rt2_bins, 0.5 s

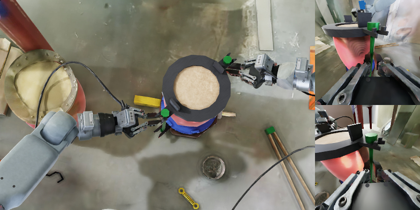R 520 -91 223, 9 92 -39, 100 -9 0, 10. L 337 59 222, 33 -91 -24, -94 -34 1, 10. Camera 133 39 1247, 23 4 -97, 18 -98 0

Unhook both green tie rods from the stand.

0 131 126 130 120 116 128 255 124 131 130 138 139 128 255
